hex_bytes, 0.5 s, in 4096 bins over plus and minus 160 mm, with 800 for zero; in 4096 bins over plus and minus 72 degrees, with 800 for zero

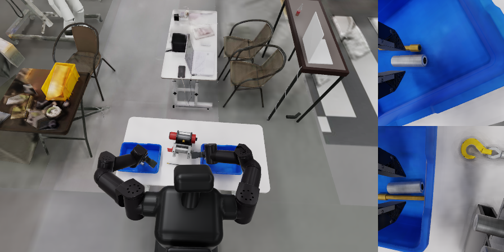R 183 1542 594, 8 96 27, -8 -26 96, 41. L -353 1544 558, -24 96 14, -52 0 -85, 33. Camera 1605, 2 87 49, 100 -2 0

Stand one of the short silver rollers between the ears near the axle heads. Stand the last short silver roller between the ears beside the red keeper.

8167E687C80581A7C79A882F83186D7F98017E5AB9
